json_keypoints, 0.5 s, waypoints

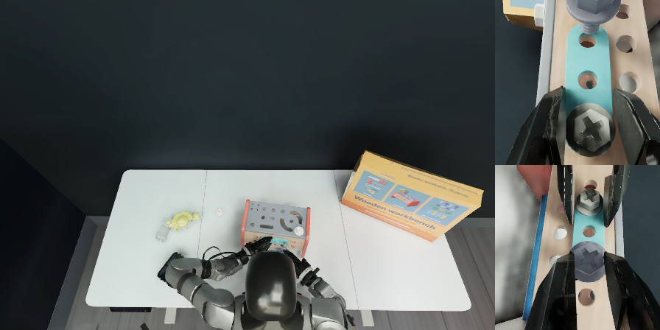R 218 -58 125, 74 65 -17, 19 4 98, 21. L 265 -1 119, 57 -81 -11, -17 2 -99, 34. Camera -118 45 1172, 57 4 -82, 4 -100 -2
{"right": {"points": [129.6, -136.3, 144.7, 214.7, -59.0, 104.8, 222.2, -57.4, 144.8]}, "left": {"points": [196.8, 96.7, 132.4, 260.5, -0.5, 91.9, 269.8, -1.5, 145.5]}}

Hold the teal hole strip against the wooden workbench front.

{"right": {"points": [129.4, -131.7, 143.2, 215.9, -52.9, 114.8, 219.5, -52.4, 134.4]}, "left": {"points": [195.9, 96.3, 133.4, 262.9, -0.9, 109.8, 266.5, -1.2, 129.5]}}
